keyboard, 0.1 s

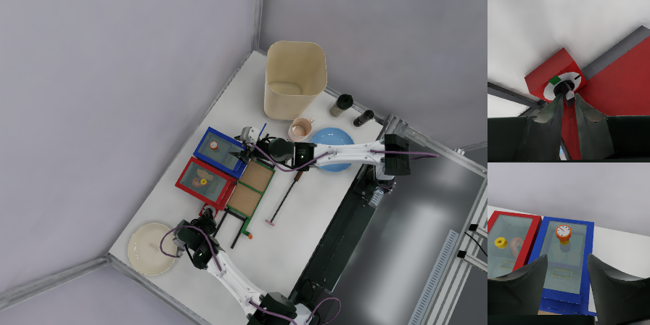R -35 777 204, -93 20 31, 32 0 95, 51. L -149 934 -40, -24 89 38, -55 -44 70, 15. Camera 986, 0 98 18, 100 0 0

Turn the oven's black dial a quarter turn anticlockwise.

L> i1 q3 l1 x15
